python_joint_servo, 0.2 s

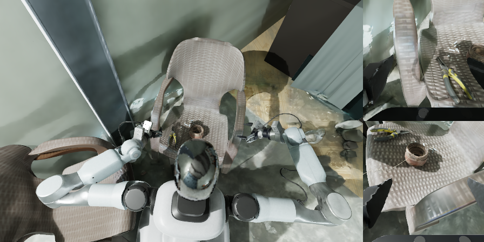R joints -138 -2 103 99 60 -14 -55, 467 -279 289, 35 73 -59, 90 -43 0, 91. L joints 123 -5 -82 -141 -99 21 -36, 449 237 281, 79 -20 -57, -24 -97 1, 92. Camera -144 37 1393, 50 3 -87, 10 -99 2
right.servo_j([-2.406, -0.037, 1.800, 1.727, 1.039, -0.245, -0.968])
right.gripper.move(0.091)
left.servo_j([2.146, -0.088, -1.433, -2.458, -1.719, 0.366, -0.625])
left.gripper.move(0.092)

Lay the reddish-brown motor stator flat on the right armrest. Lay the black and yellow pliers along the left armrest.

right.servo_j([-2.406, -0.283, 1.792, 1.644, 0.967, -0.334, -1.002])
right.gripper.move(0.076)
left.servo_j([2.155, 0.335, -1.428, -2.377, -2.040, 0.205, -0.900])
left.gripper.move(0.083)
